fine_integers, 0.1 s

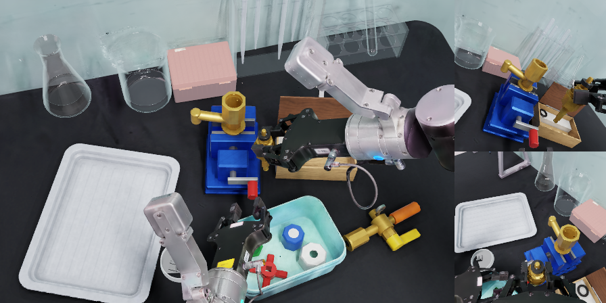R 517 -61 186, 44 69 -58, 84 -54 -1, 24. L 463 -25 91, 87 -36 -35, -14 -84 52, 31. Camera 98 59 852, 52 -8 -85, -15 -99 0
51748,-6110,18578,-21612,-11682,-11021,2402,46345,-2549,9089,22061,2193,13551,3102

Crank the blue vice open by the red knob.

51850,-6318,18611,-19634,-16986,-12642,1058,46345,-2549,9089,22061,2193,13551,2996
